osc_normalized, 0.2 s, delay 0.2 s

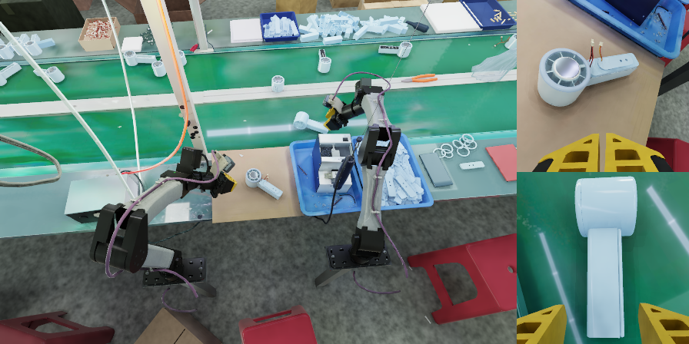R 551 -308 56, 25 63 -73, 92 -40 -3, 43. L 257 93 120, 14 -80 -58, -85 -40 35, 0. Camera -171 28 962, 48 -3 -88, -8 -100 -2

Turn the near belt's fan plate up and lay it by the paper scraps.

[0.006, 0.048, -0.135, 0.018, -0.002, 0.015, 0.06, 0.000, 0.000, 0.000, 0.000, 0.000, 0.000, 1.00]
